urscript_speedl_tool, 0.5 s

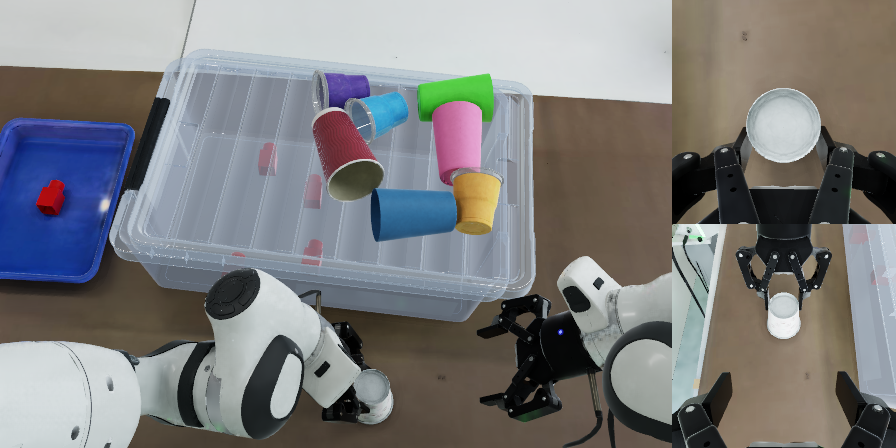R 194 849 283, -64 77 4, 7 1 100, 88. L 43 977 293, 45 89 -4, -9 -1 -100, 57. Camera 1033, 0 86 51, 100 0 0

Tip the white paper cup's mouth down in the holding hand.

speedl(in_tool([0.000, 0.004, -0.001, -0.01, 0.00, 0.00]), a=5) # right
rq_move(0) # right
speedl(in_tool([0.001, 0.000, -0.001, 0.00, 0.00, 0.00]), a=5) # left
rq_move(182) # left
